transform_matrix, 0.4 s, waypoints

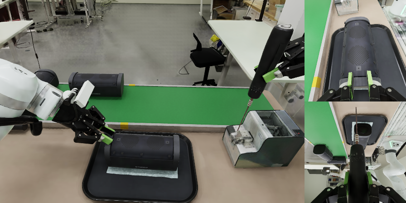R 386 -286 328, 0 77 -64, -100 0 0, 37. L 367 125 115, -6 -78 -63, -100 7 0, 30. Camera -51 -4 576, 79 -1 -62, 0 -100 1
right matrix: 0.003 -1.000 -0.002 0.386 -0.643 -0.004 0.766 -0.286 -0.766 -0.001 -0.643 0.328; gripper: 0.037
left matrix: -0.044 -0.997 -0.056 0.367 -0.628 0.072 -0.775 0.125 0.777 0.001 -0.629 0.115; gripper: 0.030

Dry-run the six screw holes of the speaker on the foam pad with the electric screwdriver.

right matrix: -0.001 -1.000 0.004 0.373 -0.638 0.004 0.770 -0.223 -0.770 -0.001 -0.638 0.331; gripper: 0.000
left matrix: -0.047 -0.997 -0.059 0.367 -0.636 0.076 -0.768 0.126 0.770 0.001 -0.638 0.108
